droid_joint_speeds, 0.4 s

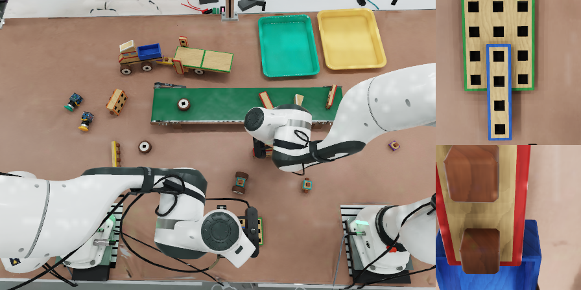R joints 29 19 25 -133 -34 120 -14, 287 -247 62, 4 -51 -86, 100 7 1, 53. L joints -65 1 -28 -135 1 136 -4, -24 24 177, 0 0 -100, -100 -1 0, 53. Camera -22 4 1024, 31 4 -95, 1 -100 -4

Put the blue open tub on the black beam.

[0.02, 0.08, -0.03, 0.02, -0.06, 0.04, 0.05, 0.86, 0.00, 0.00, 0.00, 0.00, 0.00, 0.00, 0.00, 0.40]
